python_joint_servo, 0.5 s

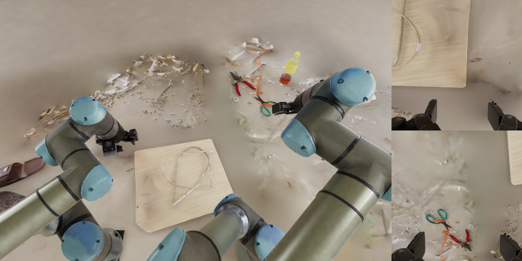R joints 46 -128 110 -96 -72 -41, 373 -364 435, 49 -4 -87, -1 100 -5, 88. L joints 47 -125 128 -105 -81 -54, 339 224 262, 26 -2 -97, -19 98 -8, 65. Camera -93 -43 1004, 56 -1 -83, 1 -100 2
right.servo_j([0.795, -2.234, 1.914, -1.678, -1.250, -0.714])
right.gripper.move(0.088)
left.servo_j([0.814, -2.183, 2.226, -1.833, -1.416, -0.934])
left.gripper.move(0.065)

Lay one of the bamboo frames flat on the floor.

left.servo_j([0.649, -1.964, 2.373, -2.108, -1.541, -1.251])
left.gripper.move(0.049)
